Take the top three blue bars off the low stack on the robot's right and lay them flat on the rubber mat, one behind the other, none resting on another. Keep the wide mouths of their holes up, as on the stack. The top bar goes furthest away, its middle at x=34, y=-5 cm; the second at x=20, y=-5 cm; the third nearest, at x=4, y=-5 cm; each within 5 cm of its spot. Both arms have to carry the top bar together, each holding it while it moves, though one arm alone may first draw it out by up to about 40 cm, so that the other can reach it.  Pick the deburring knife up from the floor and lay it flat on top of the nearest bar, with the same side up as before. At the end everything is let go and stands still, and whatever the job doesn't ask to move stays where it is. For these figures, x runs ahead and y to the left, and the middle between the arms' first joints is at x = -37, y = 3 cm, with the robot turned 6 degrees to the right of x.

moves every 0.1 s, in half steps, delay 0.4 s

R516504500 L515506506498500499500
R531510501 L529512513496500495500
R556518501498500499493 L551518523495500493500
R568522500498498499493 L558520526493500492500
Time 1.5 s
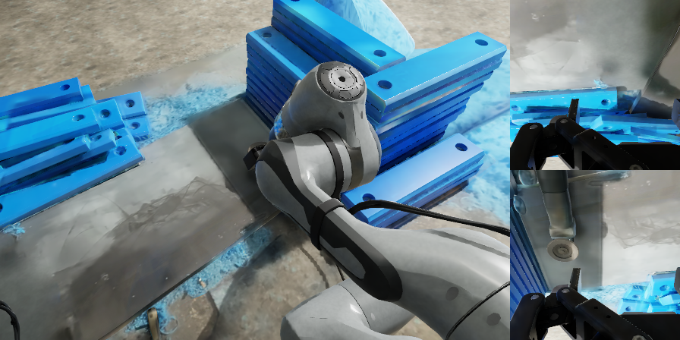C548 R506648390477589540413499452087e566603252 L365642313477587543413501451087e448603187

R570520501498498499494 L560522527493500492500
R567520502498498499495 L559522529491500491494
R565522501499498497495 L559522529491500491494
R567522502499500497495 L562522528491500491500
R568522500498500499495 L562520528493500492500
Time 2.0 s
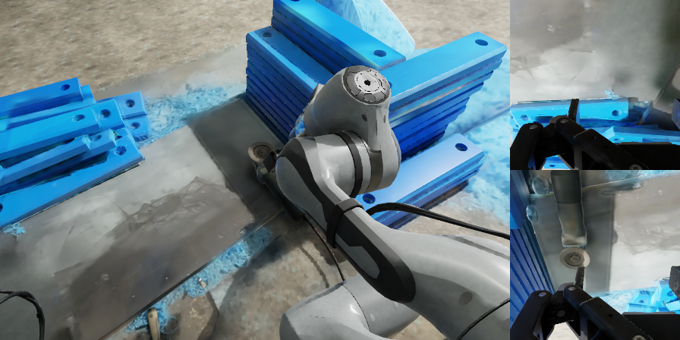C548 R518651390477589539413499452080e565605249 L375646317481590539413503451087e447602187

R568520500498498499495 L562522528493500492500
R570520501 L562522528493500492500
R569520503498498499495 L562522528491500491495
R569522503498500499495 L562520528492500489495
R568522504496500498500 L562520528491500491500
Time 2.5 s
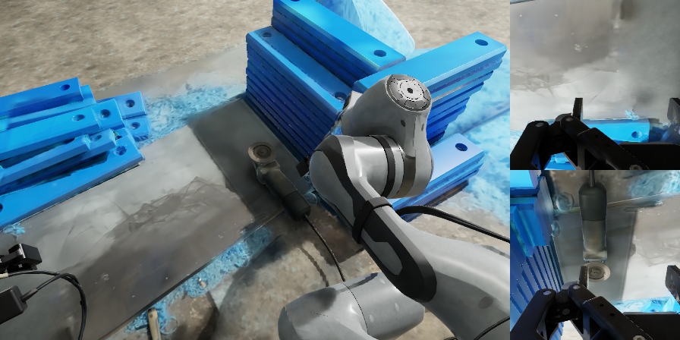C548 R535656391478590538413499451072e563607246 L391652324488594533413506451081e443597191

R570520505 L561522530493500492500
R570520510 L563522531493500492500
R569520512499498497500 L563522531493500492500
R568522513499498497493 L561522530491500491494
R568520518498498499493e519478528 L563522531491500491494
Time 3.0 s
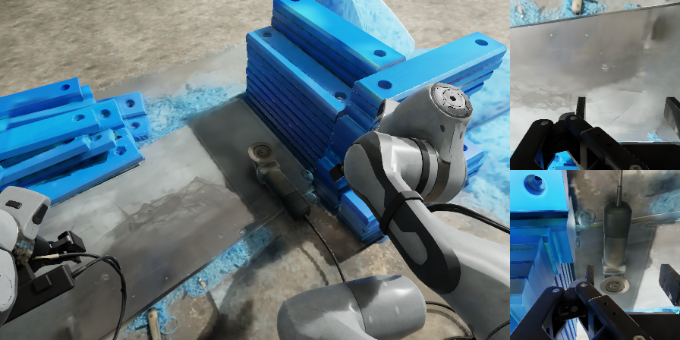C548 R552661391478591537413499451064e562606247 L407659331496597526413510451076e438591197

R567518520500498500494e523478530 L561520530494500490500
R564518525 L563520531493500492500
R562518528 L562522528493500492500
R565518528 L562522528491500491500
R562516533 L561522530492498489495
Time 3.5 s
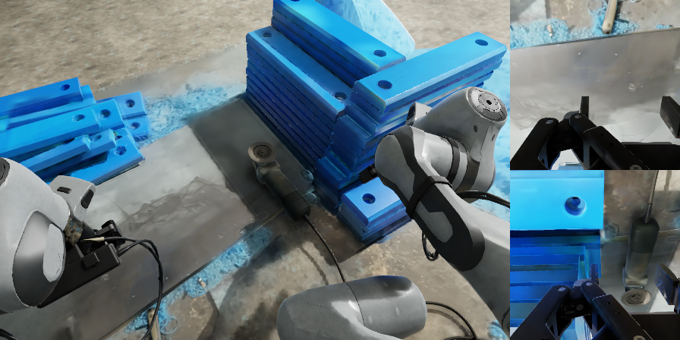C548 R570666394479591536413500450057e563601252 L423665338504598519414513451070e435584207

R560516536 L563522531491500491495
R559518538 L563522531493500492500
R558516540 L563522531493500492500
R559514538 L562522528493500492500
R558514540 L564522529493500492500
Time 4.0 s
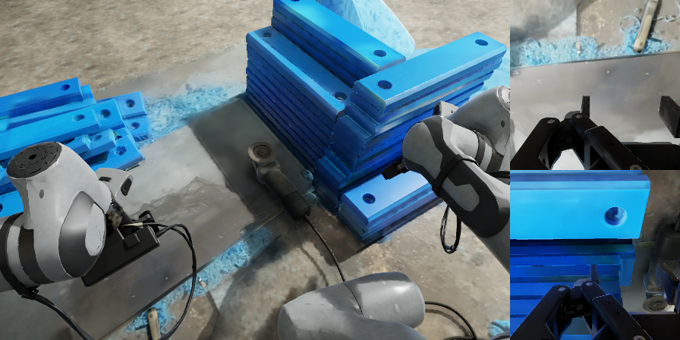C548 R586671401479591536413500450057e568595262 L438670344512599512415516450067e432579219

R558516540 L563522531493500492495
R557516542 L563522531491500491495
R558516540 L561520530491500491500
R558514540 L565520532493500492500
R560516541 L564518529495500493500
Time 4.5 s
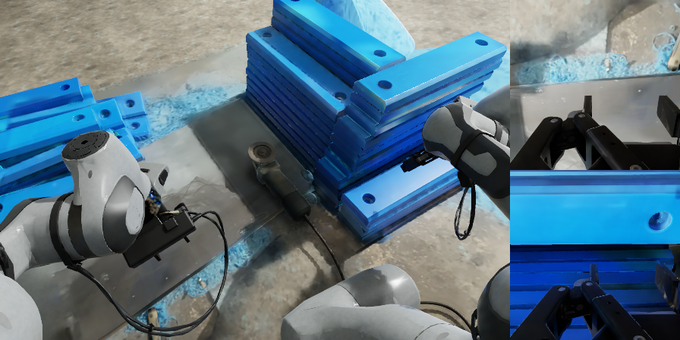C548 R601674410479591536413500450057e575590276 L455677351519598505416519449064e429575234

R558516540 L566518528495500493500
R558516540 L563518531497498494500
R558514540 L563518531496498495500
R559514538 L564518529497500496500
R558514540 L565514532497500496500
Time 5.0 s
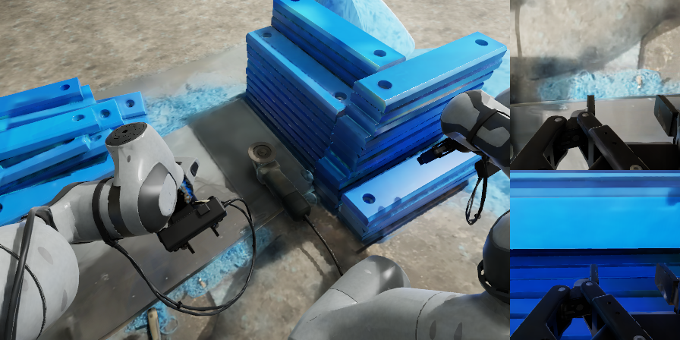C548 R616678419479591536413500450057e582589290 L471682358526597499417521448060e428575250

R558516540 L562514533
R559518538 L563514531496500498500
R559516538 L565514530498500499495
R561514539 L565512532498500499495
R559514538 L563512531
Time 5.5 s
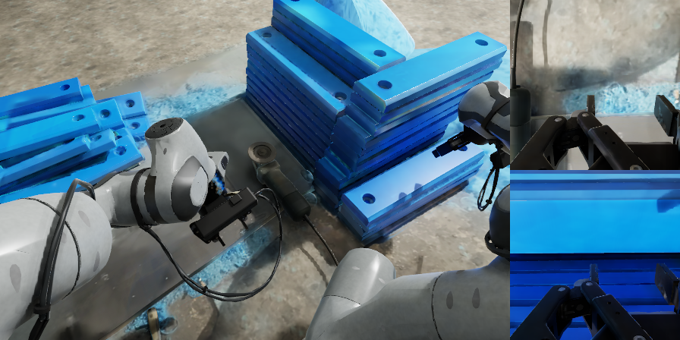C548 R631682429479591536413500450057e591594302 L487686365530595496419524447060e427578265

R561514539 L563510531
R561514539 L565512532
R561514539 L565512532
R558516540 L565512532
R561514539 L562510533
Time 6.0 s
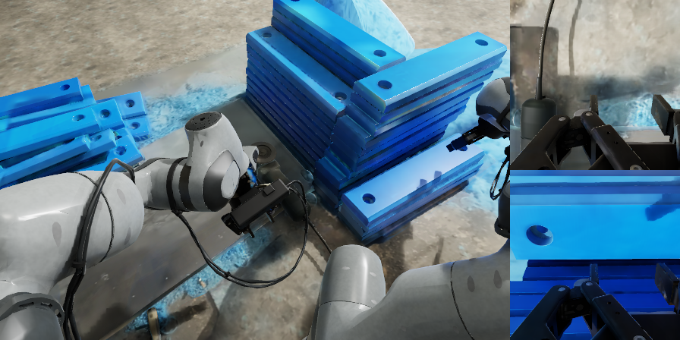C548 R646686438479591536413500450057e601604312 L504690372531595494419524447055e429583278

R559514538 L563510531
R555512536 L559510529
R547510532 L549510526
R541508526 L540508523
R533506520 L531504519
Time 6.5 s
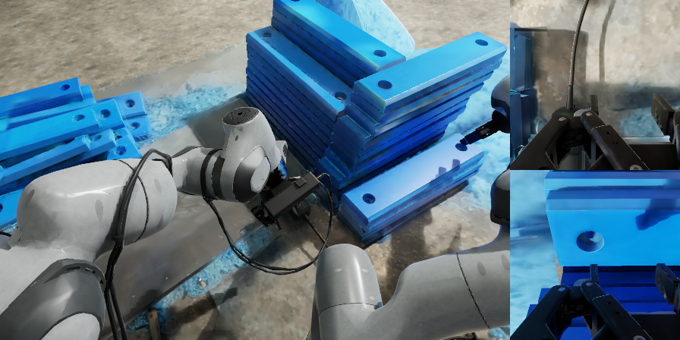C548 R661690448479591536413500450057e607617325 L520693379531595495419524447055e434591290

R526506516 L526502514
R517502511 L516502508
R513502509 L511504508
R511502508 L511504508
R513504509 L516502508
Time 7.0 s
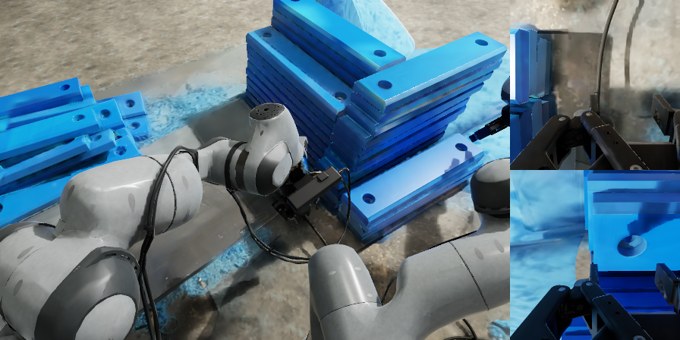C548 R671693455479591536413500450057e609628337 L532695385531595494419524447055e440599297

R513504509 L516502508
R513502509 L511502508
R514502508 L511504508
R509502505 L508502506
L503500504
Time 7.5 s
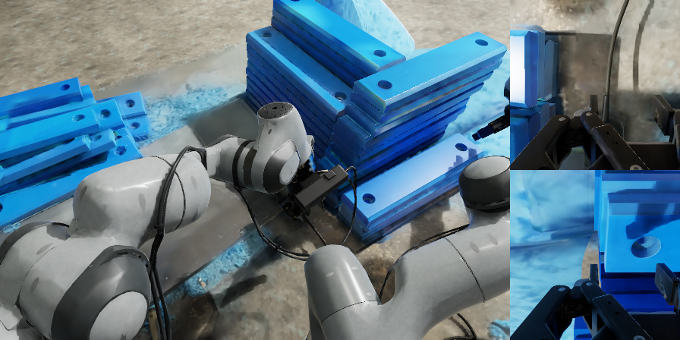C548 R674694457479591536413500450057e608633343 L535695386531595494419524447055e442602299

hold
hold
hold
hold
R492512502 L510502503
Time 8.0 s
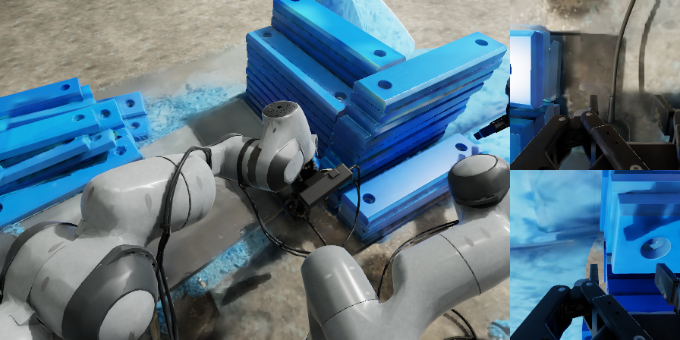C548 R676694458479591536413499450057e607637347 L537696387531595494419523447055e443604301

R486526506 L521502507
R478548511 L535504512
R476560512 L538506513
R481546510 L526504511
R493532505 L522504509
R502522501 L520502509
R502526501 L528504511501500498500
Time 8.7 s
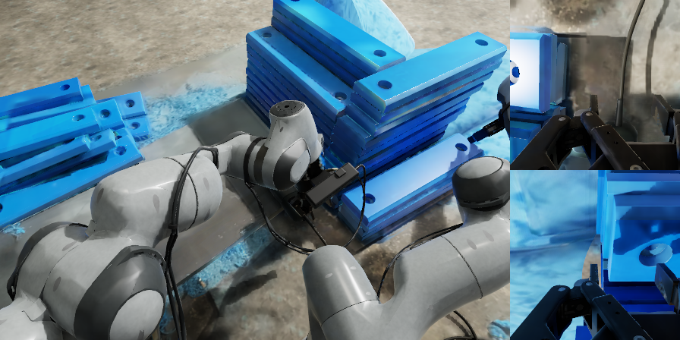C548 R673701459479591535414499449057e608637345 L542696388531595494419523447055e446607302

R501528503 L530504511
R501516503 L527504512
R501504503 L527504510
R502500501498500499460 L529504509
R502500501498500499460 L528504511
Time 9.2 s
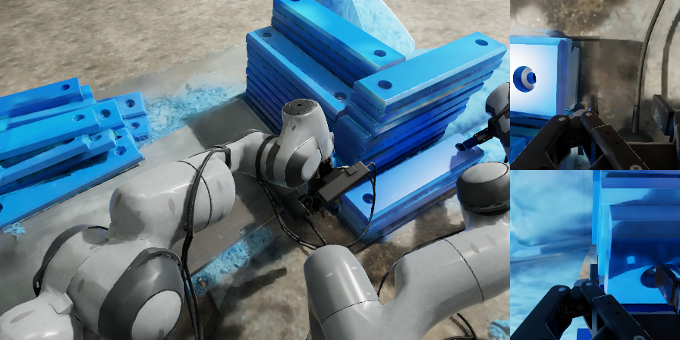C548 R671709460479591535414499450057e609638344 L548697390532595495419524447055e450612304

R502498501498500499460 L527504512
R502500501500502500460 L527504512501500498500
R500496500500500500463 L517502507
R498494499500500500466 L505500503
R489488494501500498466
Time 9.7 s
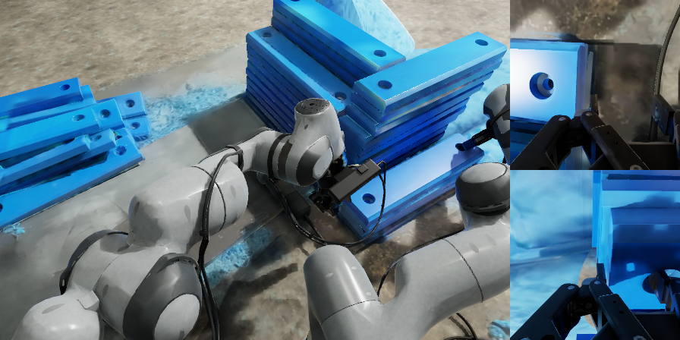C548 R671710460479591535414499449041e609639344 L555698393532595495419524447055e455619306

R481484490502500496466
R463484480
R454488476
R464492483
R473490488
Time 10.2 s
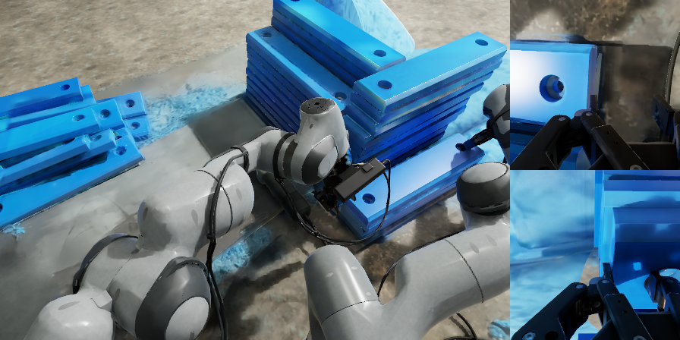C548 R671710460481592535413501450034e609638343 L558698394533594495419525447055e457622307

R475490491
R472490489
R476490490
R483490493
R482490495
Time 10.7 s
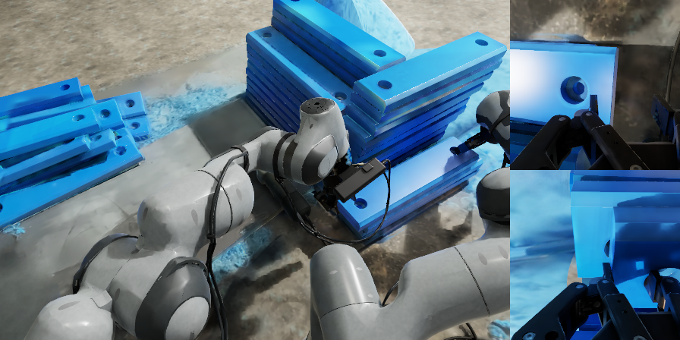C548 R664709456481592536414502450034e611630333 L558698394533594495419525447055e457622307

R480492494
R480492491
R481492492
R487490495
R491490500
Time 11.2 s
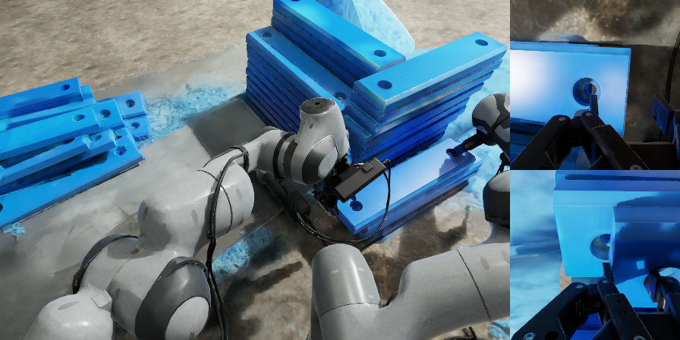C548 R661709454481592536414502450034e611627330 L558698394533594495419525447055e457622307

R493492501
R493492501
R493492501
R494492499
R494494499
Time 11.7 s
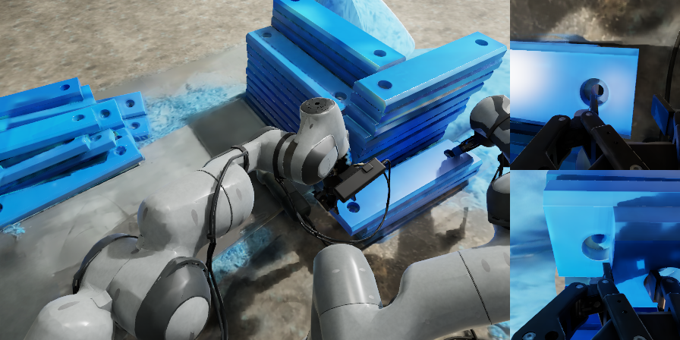C548 R659709453481591536414502450034e611626328 L558698394532594495419525447055e457622307

R496494500
R496496500
hold
hold
hold
hold
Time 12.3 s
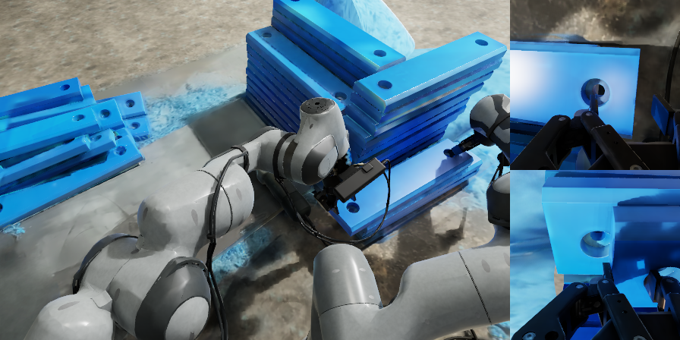C548 R659708453481591536414502450034e611625328 L558698394532594495419525447055e457623307

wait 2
L504514500
L509528500
L512542502
L510540503
L507528504
L504520502
L504518502
L504518502
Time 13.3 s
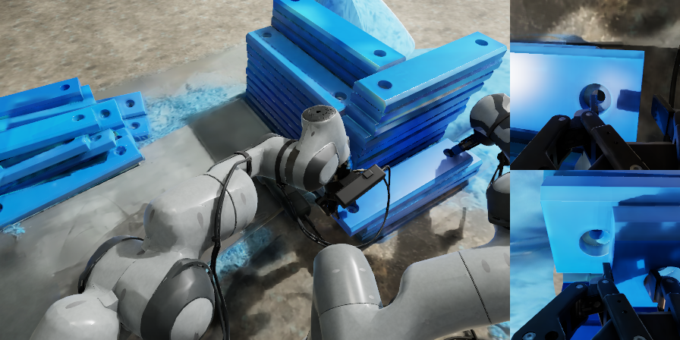C548 R658708453481591536414502450034e611625328 L559704393532594495419525447055e459625307

L502512501
L501510503
L501512503
L501518503
L504514502
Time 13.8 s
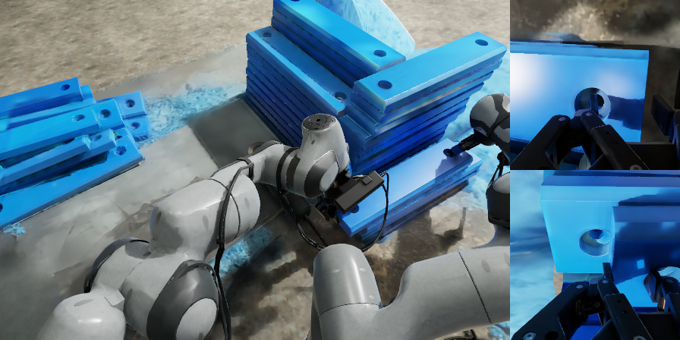C548 R658708453481591536414502450034e611625328 L560709394532594495419525447055e459628308

L502506501
hold
L500498500500500500460
L499498502500500500460
L499498502500500500460
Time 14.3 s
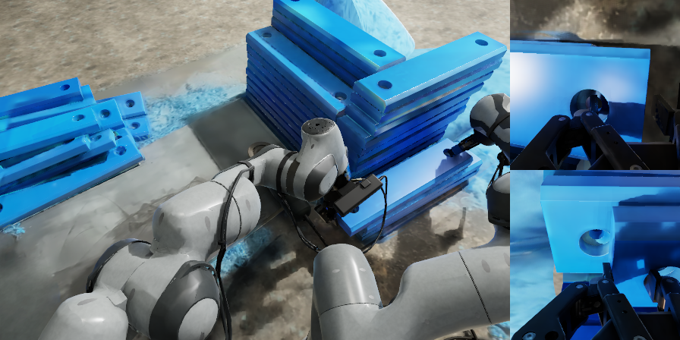C548 R658708453481591536414502450034e611625328 L560712394532594495419525447055e460629308

L500500500500500500460
L504500502501500498462
L504500502501500498462
L504500502501500498462
hold
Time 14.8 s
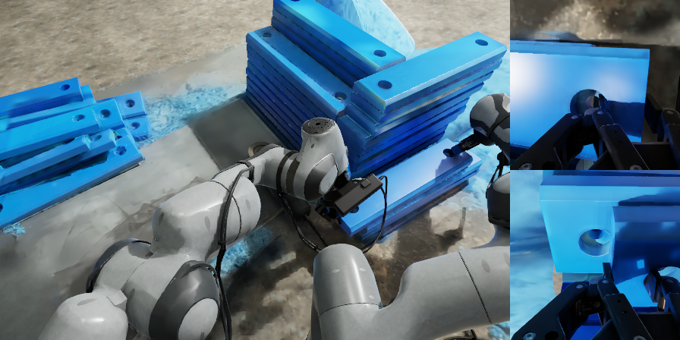C548 R658708453481591536414501450034e611625328 L560712394532595495419525447038e460628308

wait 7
R500490496 L501486498500500500490
R498480492499500502490 L499472493
R478470477 L479456475
R458468464 L460446461498500504490
R454474462498500504490 L457456461
R453484464 L457472461
R451492465 L456484459499498497490
R438494463500498500490 L444486452
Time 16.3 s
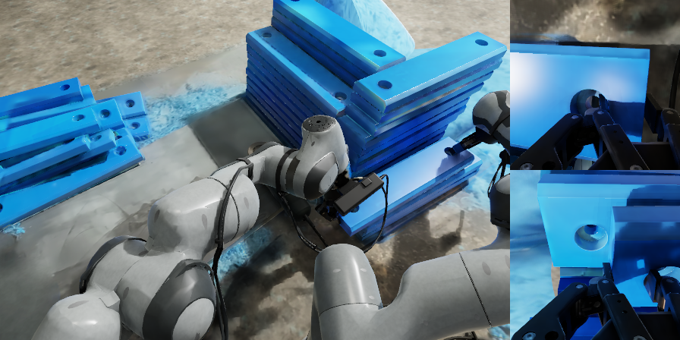C548 R656704450480591535414501449034e610622325 L557708391531595495419524446038e458623307

R437488460 L444480452
R444486461 L447480454501498498490
R444490461 L449482455
R442490460502498501490 L447482454
R443488463 L447480456502498496490
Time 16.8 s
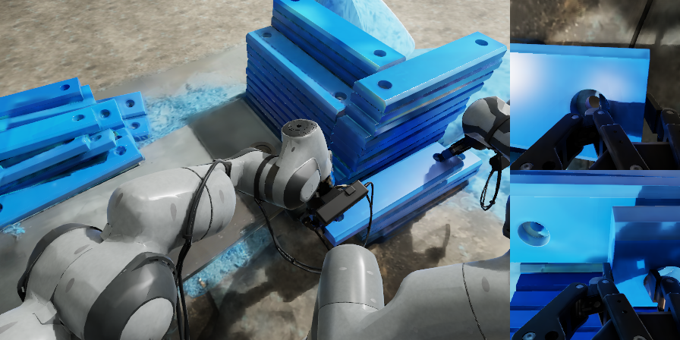C548 R642701441479592534414499448034e607612313 L544703381530595494419522445038e448605300

R443488463 L448480457
R444488461 L447480456
R445488462 L448478457
R447488463503500499490 L450478458501498498490
R445488464 L450480458
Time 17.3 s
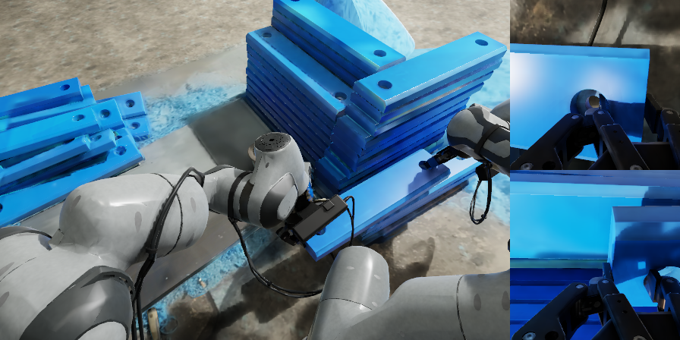C548 R627698431478591534415499447034e601604302 L530701369530595495420522444038e440592289

R445488464 L450480458
R446486465501500498490 L452480459
R444486465 L451478456501498498490
R445486466502498501490 L451478456
R446488465e477502449 L450480458501498498490
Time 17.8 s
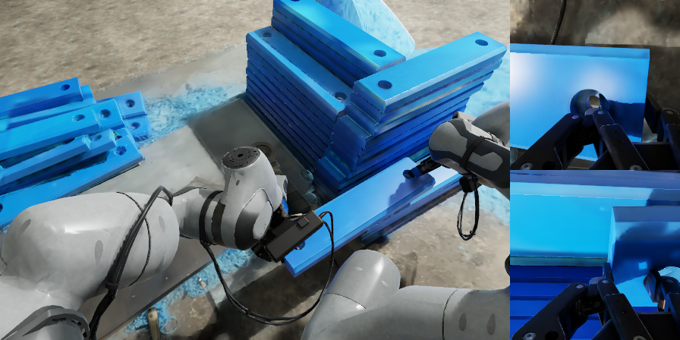C548 R612697421478591534416499446034e593597292 L516699358530595495420522444038e434583276

R446486465 L450480458
R446482465 L449480459502498496490
R445484466503500499490 L450480458
R445484466 L449480459
R444484468 L450478462
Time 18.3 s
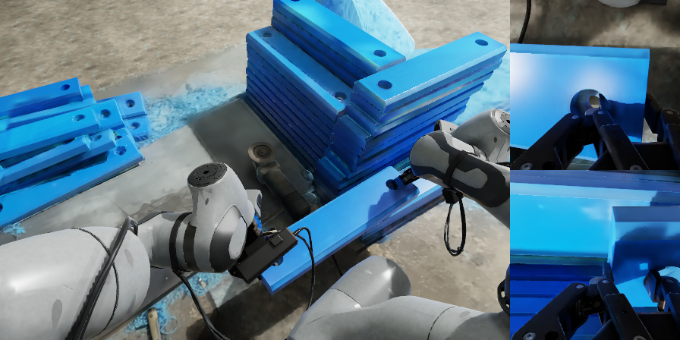C548 R597695411477592533417499445034e585594281 L502697347530595495421522442038e431577259

R446482469503500499490 L449478464502498496490
R441484475 L447480467
R438486481 L444480473
R439486483503500499490 L443480479
R437486491 L442482485501498498490
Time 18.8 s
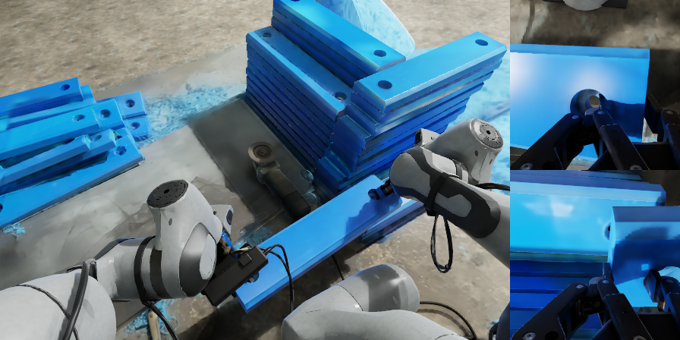C548 R582693401477592532417499444034e578596269 L488695336530595496422522441038e429575242

R436486500503498499490 L444482491
R435488504 L441484496
R433490512 L439486504502498496490
R432490516504498500490e518502509 L439486508
R432490521e522498518 L440486511502496496490
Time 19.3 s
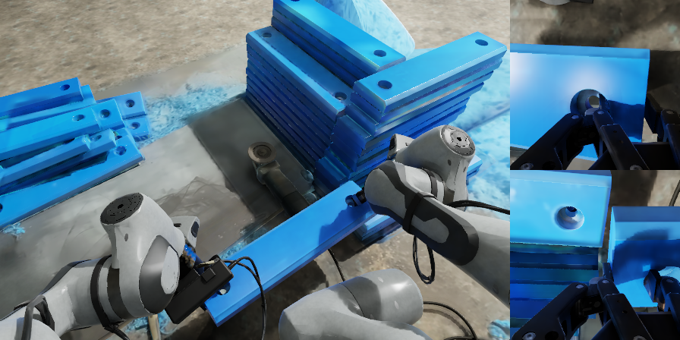C548 R565692396477592532418499443034e573598261 L472694329530595496423522440038e427576229

R434492522 L441486514
R434494522 L441488516
R436498523502500501490 L440490518
R434498526 L440494520
R435498529 L440494523
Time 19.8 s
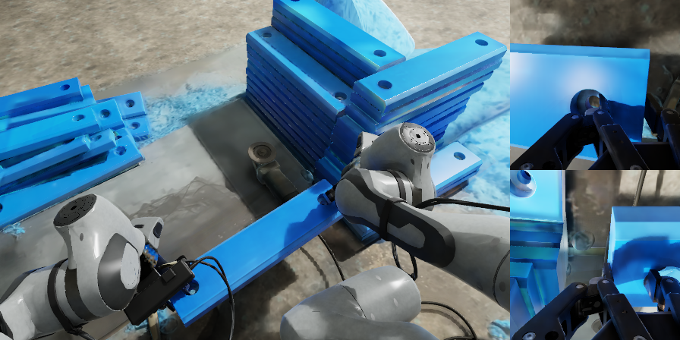C548 R548691398476592532419499441034e575597265 L455694329530595497424522439038e426576225

R435498529 L439496524
R434500531 L439498524
R434502531 L440500527501498498490
R436502532504498502490 L440500527
R435504533e481474574 L441502530
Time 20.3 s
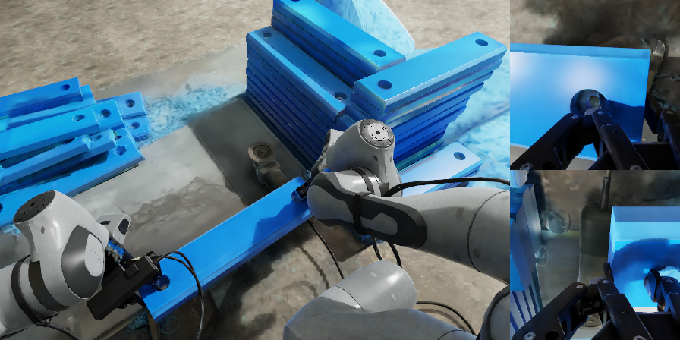C548 R531693402476592531419499441034e575590276 L439695332531595498425523438038e425576229

R434504535 L440502532
R435504533 L438504531
R436504536 L439504533
R436504539 L442504537
R437504541 L441504539
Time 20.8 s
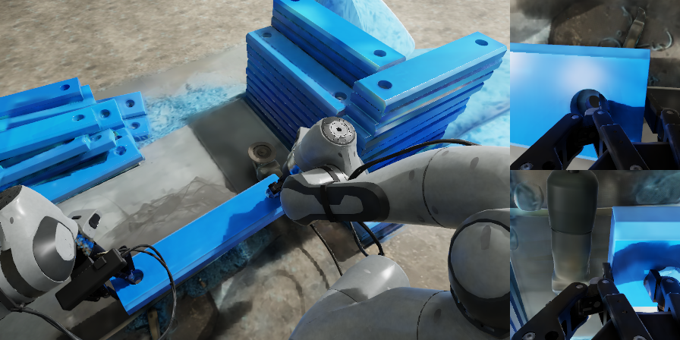C548 R514696407476592531420499440034e570582294 L423698338530595498425522438038e423575238

R436506543 L442506542
R439506547 L443504544
R442506546 L445504543
R441506548 L446504546
R441506550 L448504547
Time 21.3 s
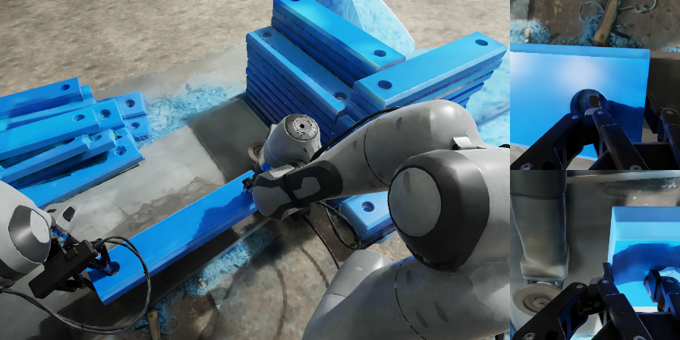C548 R498700414476592531420499440034e558577311 L407702345531595498425523438038e418575250

R443506551 L450504548
R461506543501500498490 L450506551
R471500532 L471498532
R481496524504498502490 L492490516
R465500536504498505490 L482492522
